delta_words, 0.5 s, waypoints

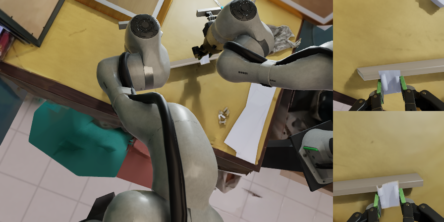R 306 945 352, 1 100 -1, 96 -1 28, 36. L 49 942 286, -1 100 0, 96 1 27, 34. Camera 1014, 17 98 14, 99 -17 0

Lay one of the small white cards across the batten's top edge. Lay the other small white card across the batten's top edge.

R left 3 up 4 away 3 tipaway 0 close 10 L right 3 up 1 away 2 tipright 1 close 10
